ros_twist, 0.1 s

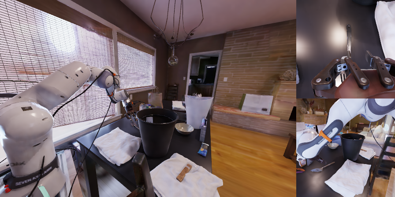R 613 190 82, -1 -62 -79, -100 -3 4, 42. Camera 89 -526 510, 69 69 -22, 70 -71 1

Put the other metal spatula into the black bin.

twist: {linear: {x: 0.006, y: 0.019, z: -0.031}, angular: {x: -0.07, y: 0.00, z: 0.03}}
gripper: {position: 0.042}
